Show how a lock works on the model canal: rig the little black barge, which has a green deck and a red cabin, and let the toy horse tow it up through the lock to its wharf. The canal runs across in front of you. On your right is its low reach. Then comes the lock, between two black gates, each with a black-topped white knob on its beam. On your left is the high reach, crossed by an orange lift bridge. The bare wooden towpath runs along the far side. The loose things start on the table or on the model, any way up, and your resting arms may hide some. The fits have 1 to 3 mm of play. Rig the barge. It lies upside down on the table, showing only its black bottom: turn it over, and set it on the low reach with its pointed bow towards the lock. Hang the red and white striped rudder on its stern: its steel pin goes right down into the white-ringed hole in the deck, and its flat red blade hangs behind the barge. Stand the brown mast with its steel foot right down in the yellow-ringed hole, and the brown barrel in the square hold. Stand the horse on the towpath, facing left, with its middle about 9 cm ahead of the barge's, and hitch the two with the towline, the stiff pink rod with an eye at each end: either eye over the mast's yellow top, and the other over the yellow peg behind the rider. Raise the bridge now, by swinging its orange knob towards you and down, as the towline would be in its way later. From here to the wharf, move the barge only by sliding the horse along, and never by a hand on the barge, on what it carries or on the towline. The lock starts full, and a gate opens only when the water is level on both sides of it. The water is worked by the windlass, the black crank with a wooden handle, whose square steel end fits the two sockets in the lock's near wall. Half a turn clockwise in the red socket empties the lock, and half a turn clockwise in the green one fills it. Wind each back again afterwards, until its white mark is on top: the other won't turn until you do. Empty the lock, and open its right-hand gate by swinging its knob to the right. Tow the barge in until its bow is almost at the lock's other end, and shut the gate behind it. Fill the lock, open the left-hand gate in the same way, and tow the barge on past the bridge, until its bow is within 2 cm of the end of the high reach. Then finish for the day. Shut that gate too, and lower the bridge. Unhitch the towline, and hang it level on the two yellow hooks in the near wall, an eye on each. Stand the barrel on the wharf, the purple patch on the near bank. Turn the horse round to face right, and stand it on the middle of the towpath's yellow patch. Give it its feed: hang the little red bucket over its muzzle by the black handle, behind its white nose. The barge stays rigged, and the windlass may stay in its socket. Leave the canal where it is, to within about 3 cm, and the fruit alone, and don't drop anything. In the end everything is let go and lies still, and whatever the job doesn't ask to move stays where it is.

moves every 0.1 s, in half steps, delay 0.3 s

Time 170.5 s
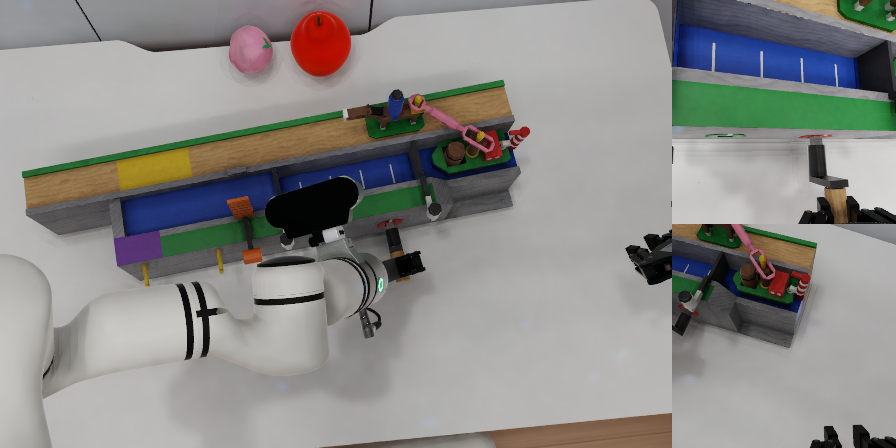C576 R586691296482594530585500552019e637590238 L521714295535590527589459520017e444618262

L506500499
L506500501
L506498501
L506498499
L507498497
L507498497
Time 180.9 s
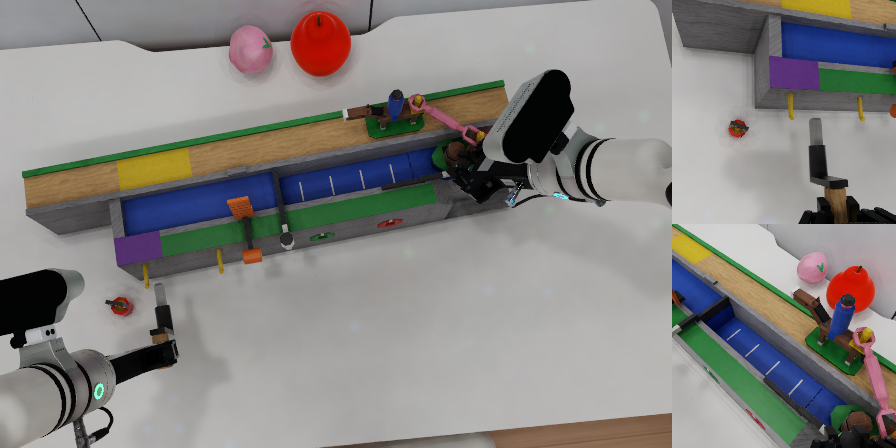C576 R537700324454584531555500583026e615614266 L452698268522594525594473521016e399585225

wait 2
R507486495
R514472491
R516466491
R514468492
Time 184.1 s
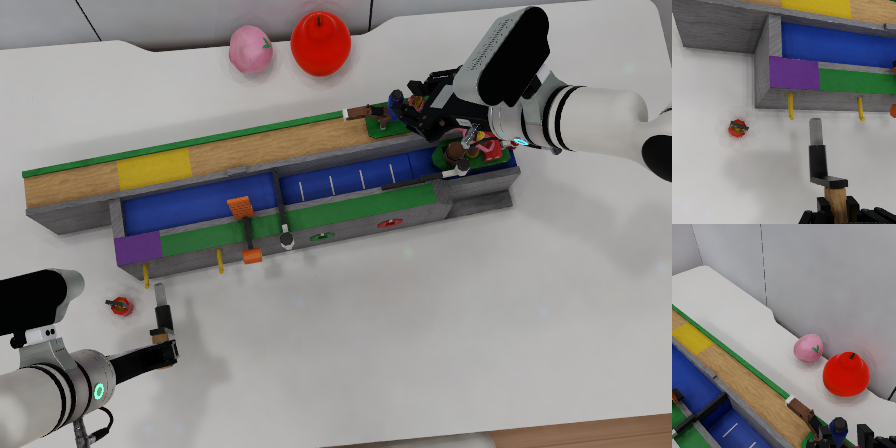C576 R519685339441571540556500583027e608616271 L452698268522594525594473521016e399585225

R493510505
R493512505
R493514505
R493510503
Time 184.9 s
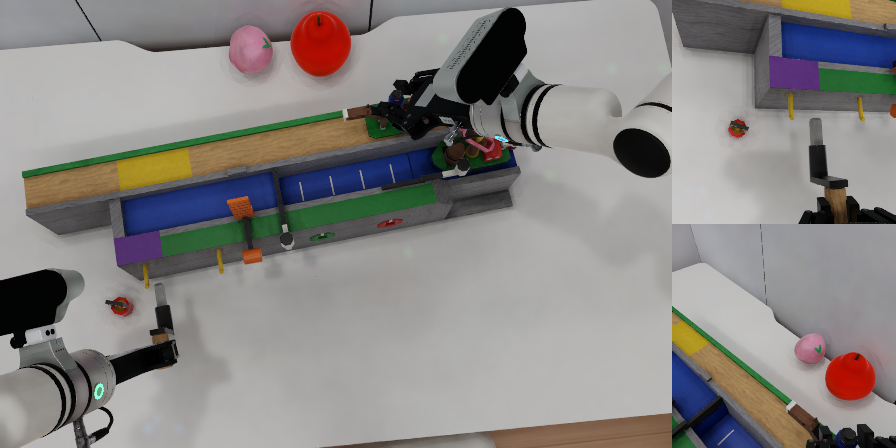C576 R517688341442570540557500582017e604618272 L452698268522594524594473521016e399585225

R500502498498500500484
hold
hold
hold
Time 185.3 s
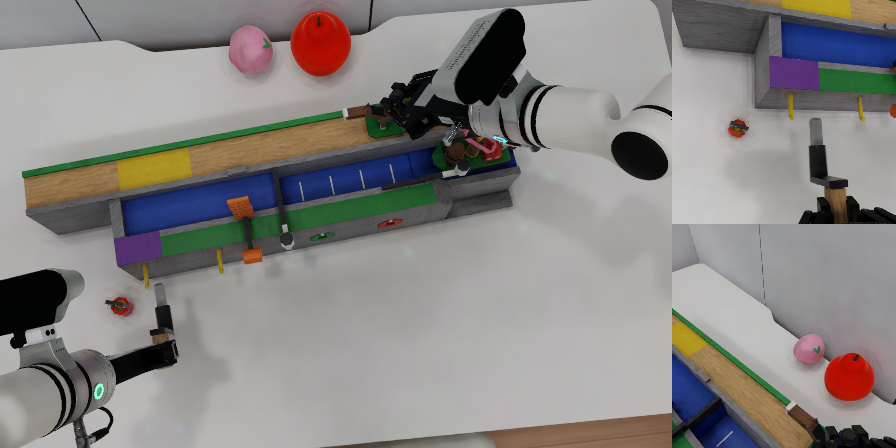C576 R516688341441570540557500582017e604618272 L452698268522594524594473521016e399585225

hold
R496500499500498500490
R492498498
R484498497
R478496496500496500490
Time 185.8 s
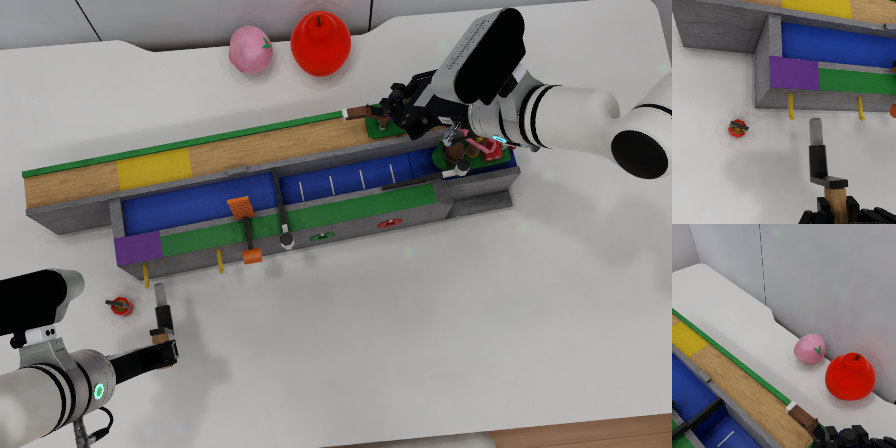C576 R516688341441570540556500583017e604618272 L452698268522594524594473521016e399585225

R471496492
R471498494
R465498493
R459498490
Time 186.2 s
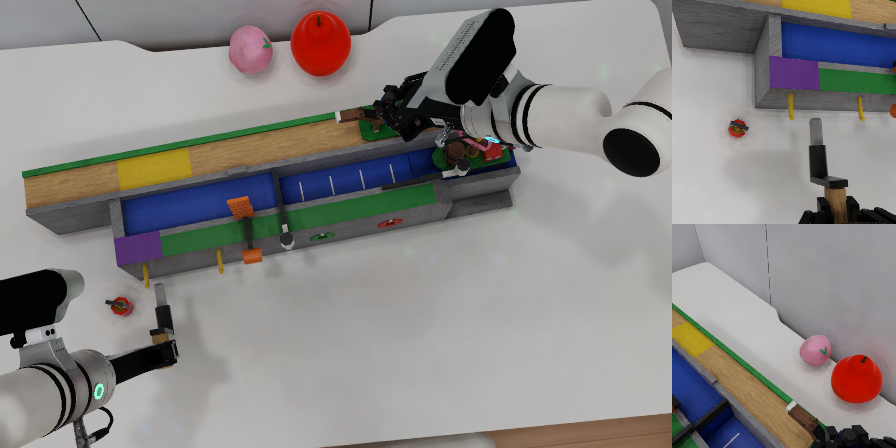C576 R513688340441571539555500583017e602618273 L452698268522594524594473521016e399585225

R455498489
R451498489
R451498489
R453498489
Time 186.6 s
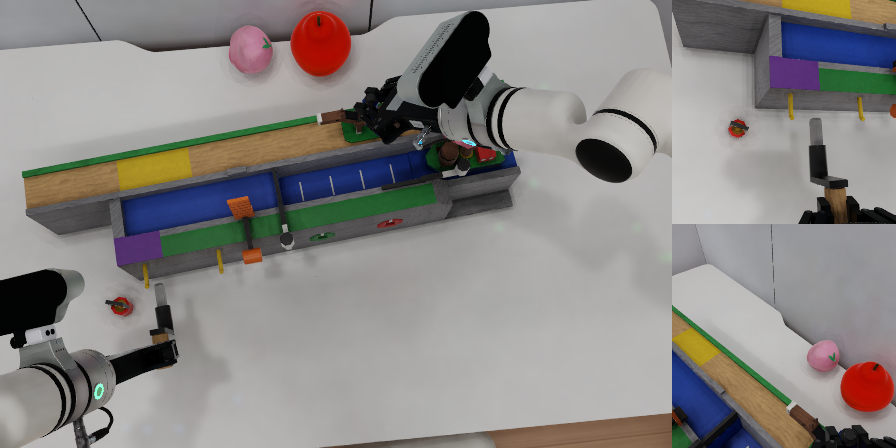C576 R506688339441571539555500583017e598618275 L452698268522594524594473521016e399585225

R455496489
R453498489
R453498489
R453498489
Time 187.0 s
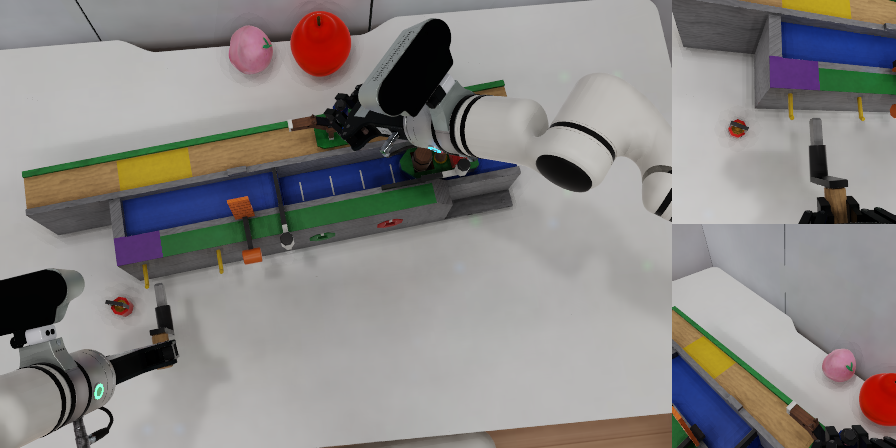C576 R498688337441571539555500583017e592619277 L452698268522594524594473521016e399585225

R455498491
R453498491
R453498489
R453496489
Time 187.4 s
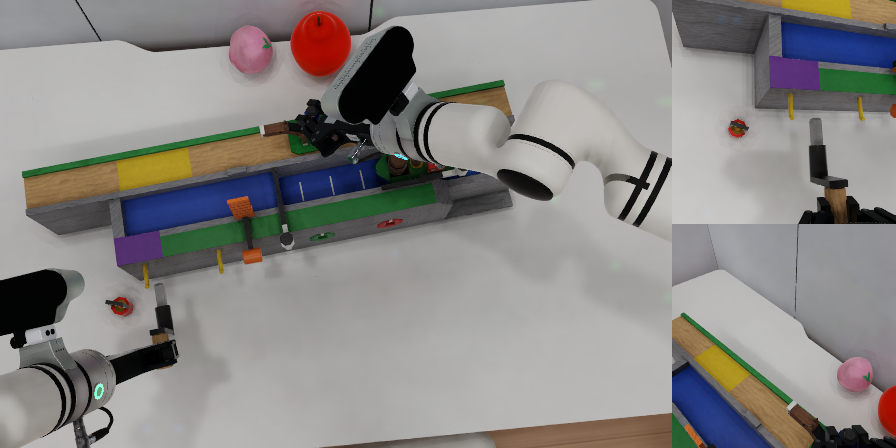C576 R490688335441571539555500583017e585620278 L452698268522594524594473521016e399585225

R453496489
R453498489
R453498489
R453496489
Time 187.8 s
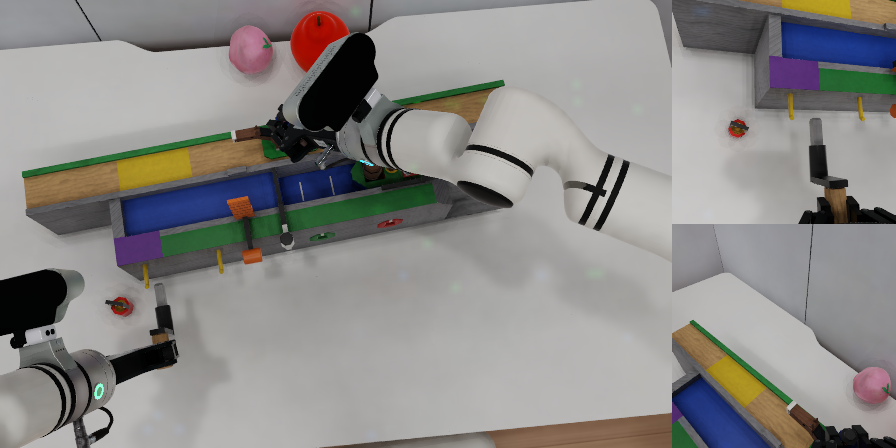C576 R481688334441571539555500583017e578621278 L452698268522594524594473521016e399585225

R453496489
R457498492
R471498494
R477498493
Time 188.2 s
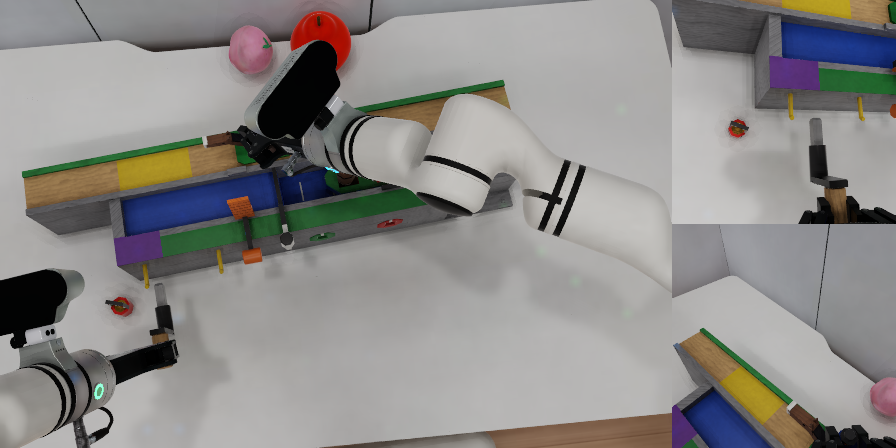C576 R474688332441571539555500583017e572621278 L452698268522594524594473521016e399585225

R476496495
R477496493
R481498494
R480498496
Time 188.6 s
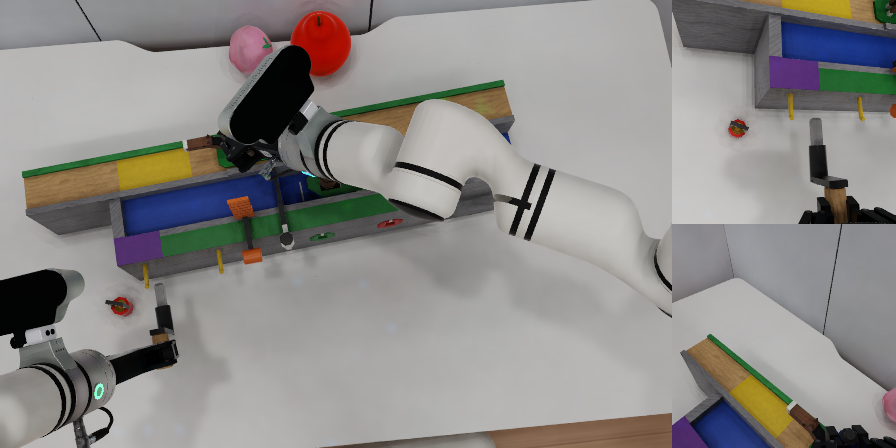C576 R468688331441571539555500584017e566621278 L452698268522594524594473521016e399585225

R484498497
R484498497
R484498497
R485498495
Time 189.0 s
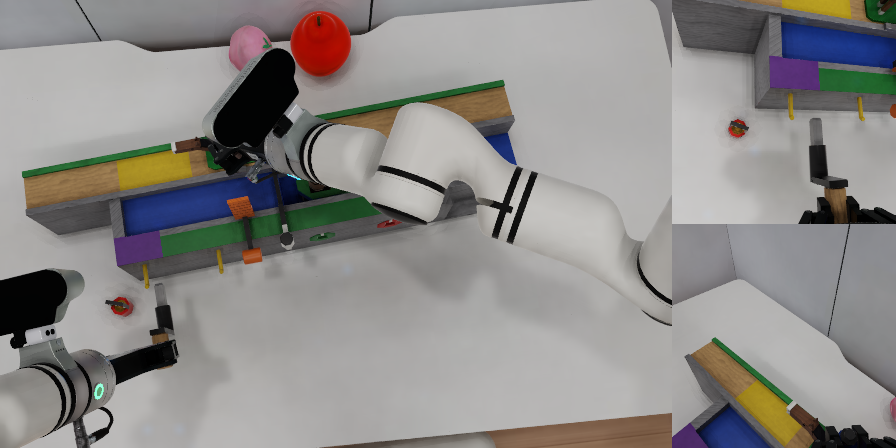C576 R466688330441571539555500584017e564620277 L452698268522594524594473521016e399585225

R487500495
R491500496
R494500497
R496500497
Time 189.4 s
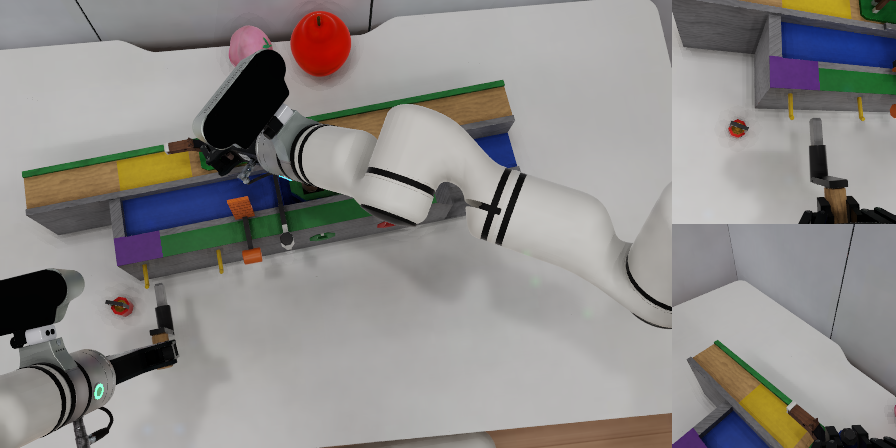C576 R463688330441571539555500584017e561620277 L452698268522594524594473521016e399585225

R496500497
R496498497
R496498497
R496500497
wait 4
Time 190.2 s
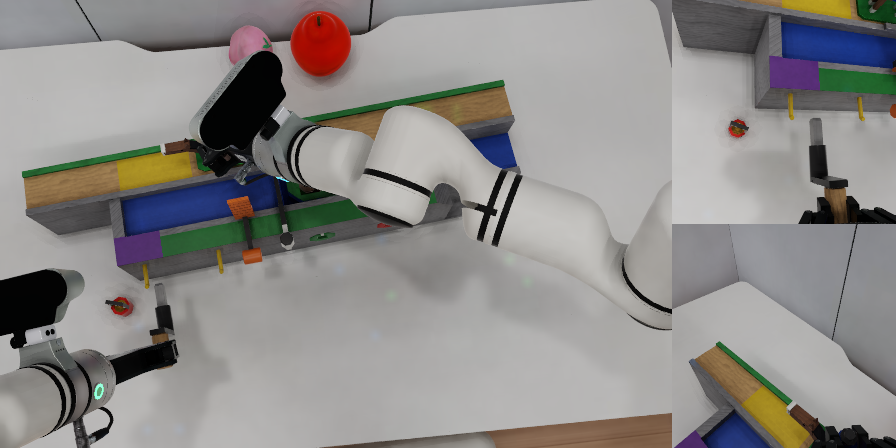C576 R463688330441571539555500584017e561620277 L452698268522594524594473521016e399585225

R500500500500500500514
R500500500500500500508
R500500500500500500506
hold
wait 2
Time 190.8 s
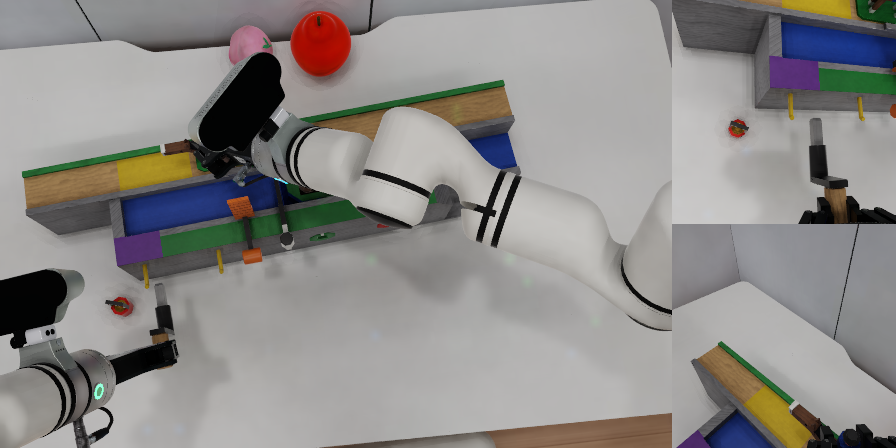C576 R463688329441571539555500584025e561620277 L452698268522594524594473521016e399585225

R511486494
R521474488
R531474486
R539478487498498500500
R555484488494496497500
R569488489491494496500
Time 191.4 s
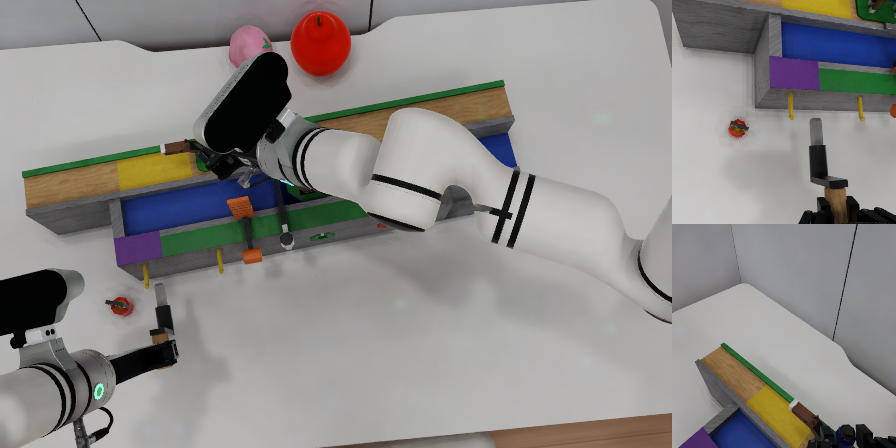C576 R466684327440570539555500584025e566619278 L452698268522594524594473521016e399585225

R547492497494496499500
R548494503492498498500
R560496493488492498500
R573496502489494496500
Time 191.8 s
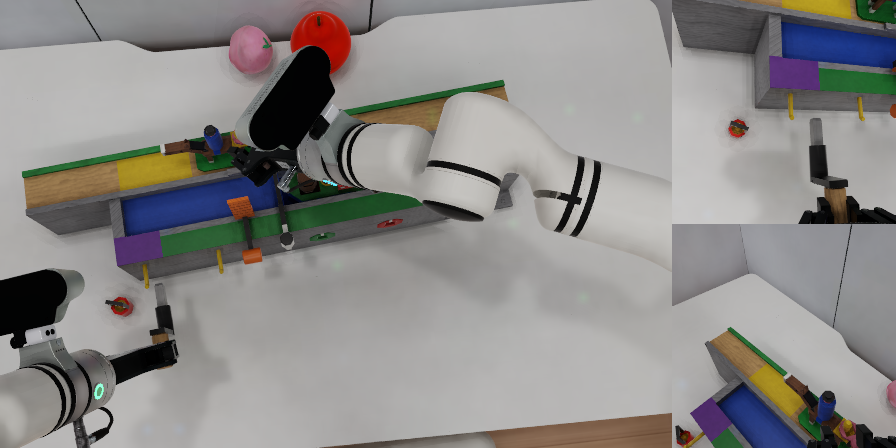C576 R476682325441573533552503586025e577617280 L452698268522594524594473521016e399585225

R575496502488496498500
R574494498488496498500
R578494499489496496500
R576494498494498499500
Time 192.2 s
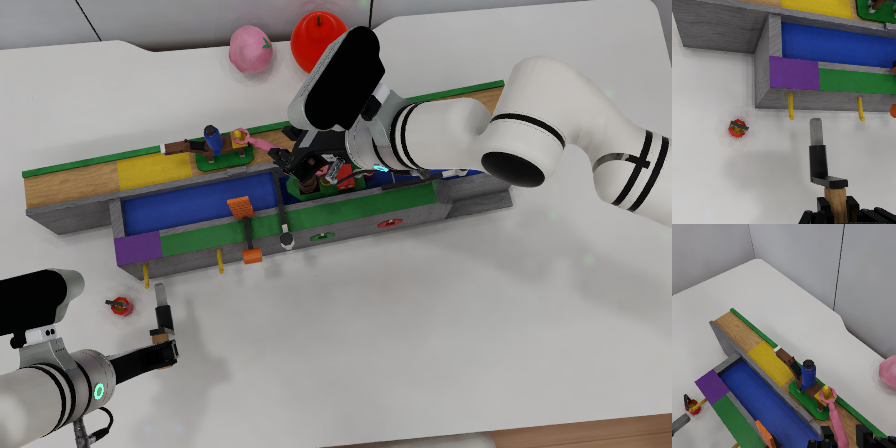C576 R487681323440577524546508588025e585614280 L452698268522594524594473521016e399585225

R577496501
R578498497498500502500
R576500496502502502500
R578504499507508503500
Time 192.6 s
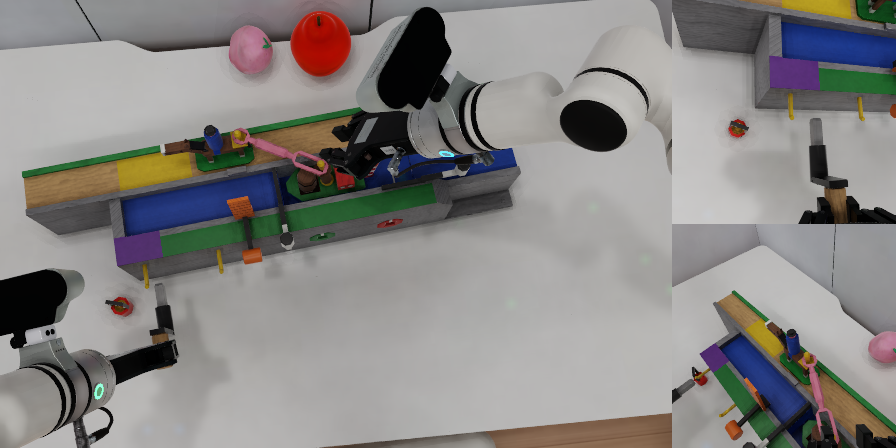C576 R503680322441578518544513589025e597613277 L452698268522594524594473521016e399585225

R574506494509506506500
R574512496511508506500e565528437
R574520496511510506500
R569524493511510508500
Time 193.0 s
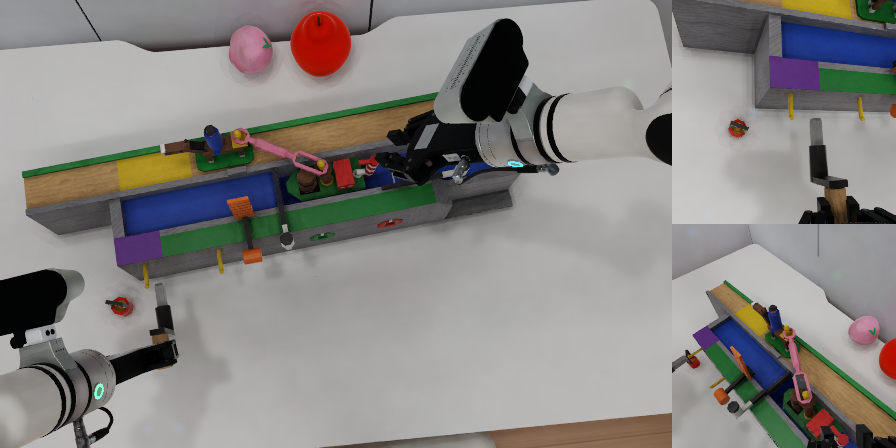C576 R516680321439576521545511589025e609614270 L452698268522594524594473521016e399585225

R566530496513510509500
R564540496513510507500
R552536496507510505500
R533536498505508507500
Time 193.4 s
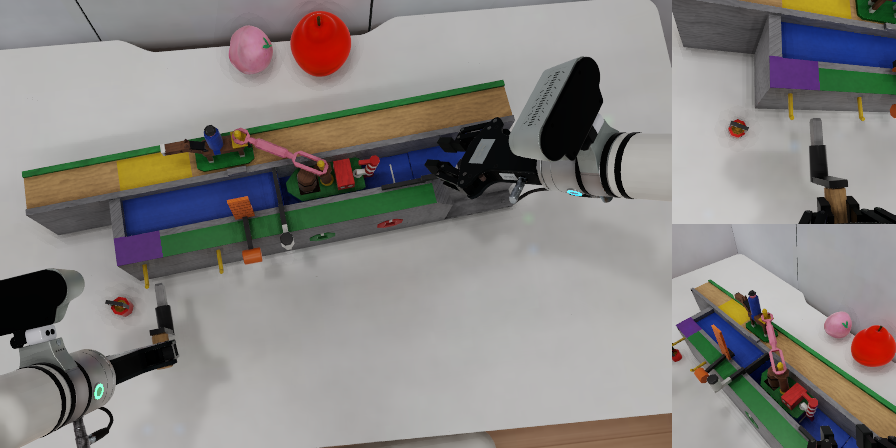C576 R530684321437571531549505587025e620619258 L452698268522594524594473521016e399585225

R523536507507508505500
R518534503503508505500
R503526505
R495524507
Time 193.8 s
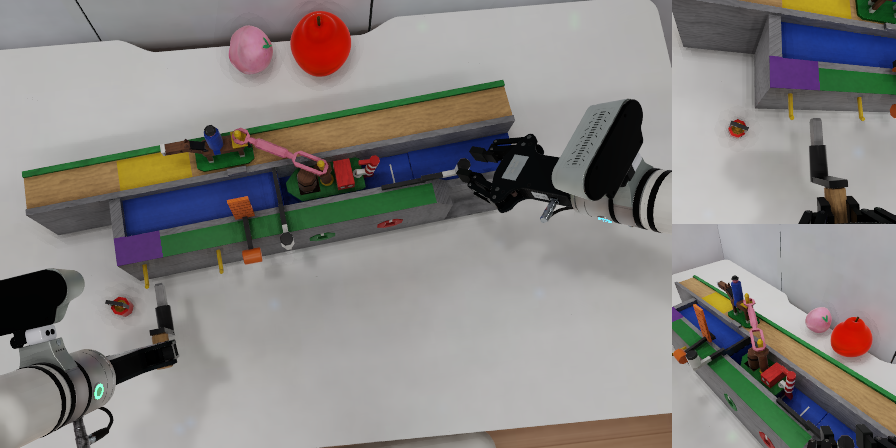C576 R540692321436565540553500585025e624626246 L452698268522594524594473521016e399585225

R490520508
R491512504
R493510505
R491510506
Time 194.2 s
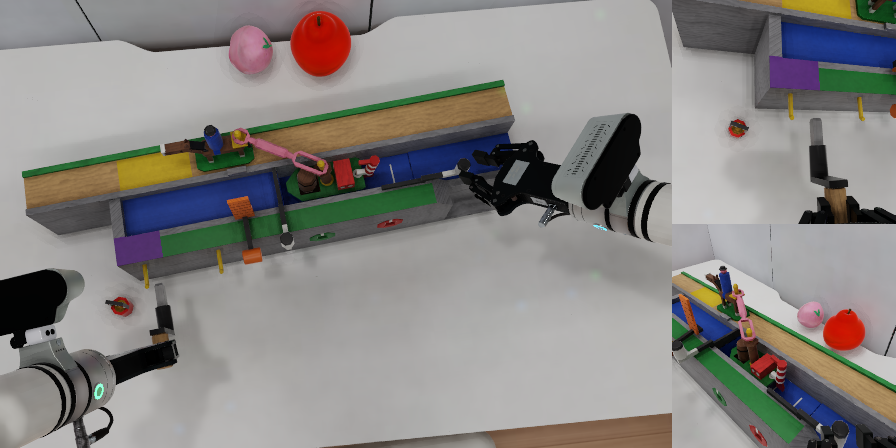C576 R540696322436564542555500584025e623629244 L452698268522594524594473521016e399585225

R489510506
R489510506
R493510505
R496506501502500500489
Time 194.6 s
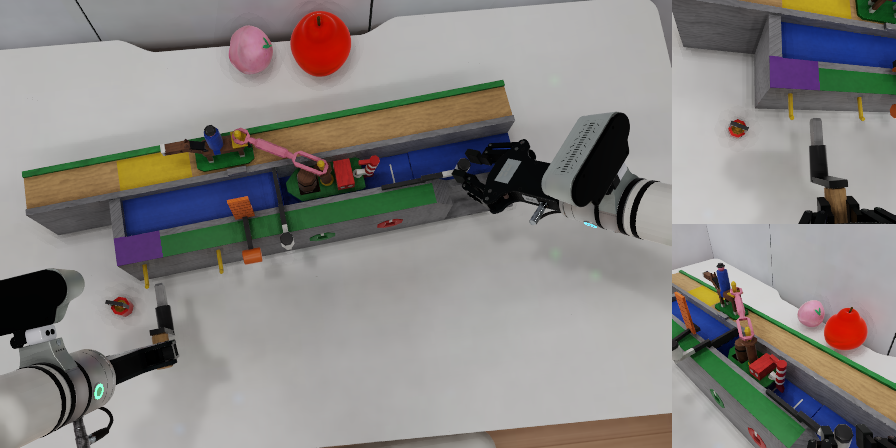C576 R538698324436564542555500584025e621631246 L452698268522594524594473521016e399585225

R498504500502500500489
R500504498500500500493
hold
hold
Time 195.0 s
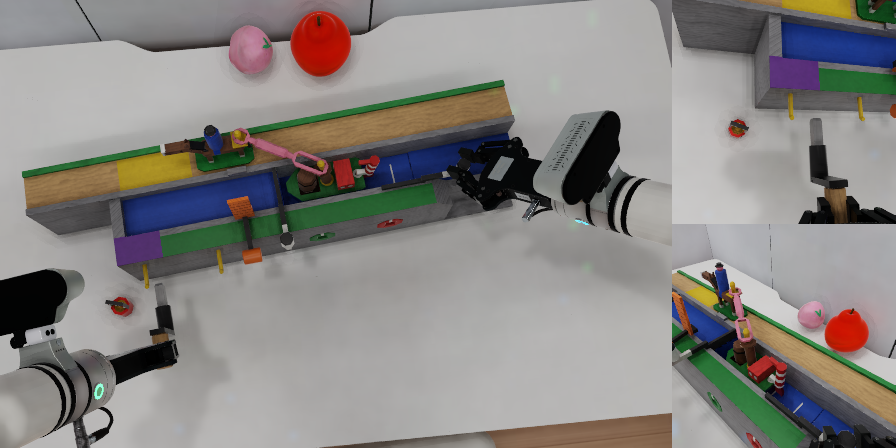C576 R537699324436564542555500584015e620632246 L452698268522594524594473521016e399585225

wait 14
R502502492
R503502484
R500498480
R500498480
R496498479
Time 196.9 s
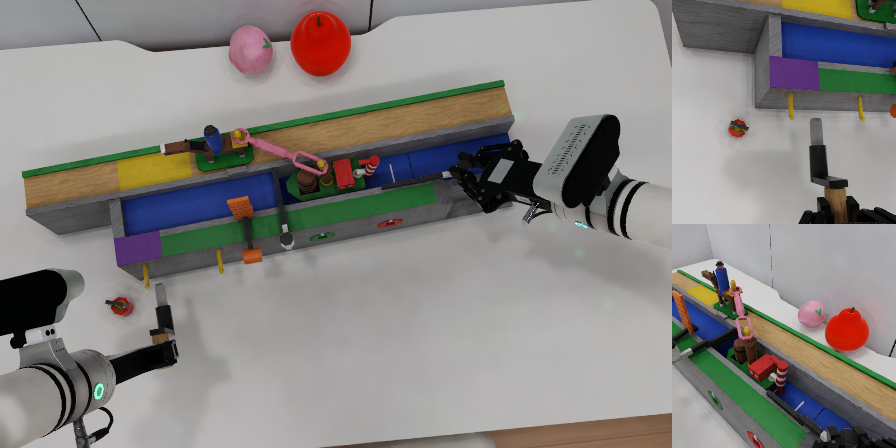C576 R537699323436564543555500584015e620632245 L452698268522594524594473521016e399585225

R496498481
R494498480
R492498480
R490498480
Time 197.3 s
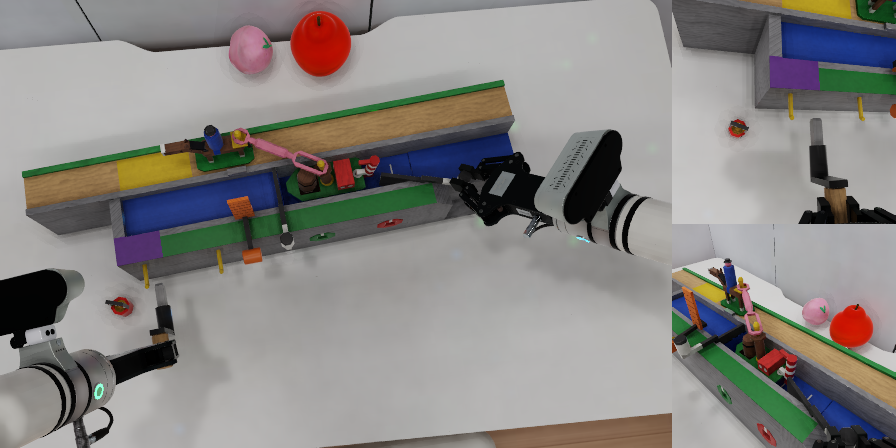C576 R537700319436564543555500583015e621632243 L452698268522594524594473521016e399585225

R488498479
R485498481
R485498483
R483498482
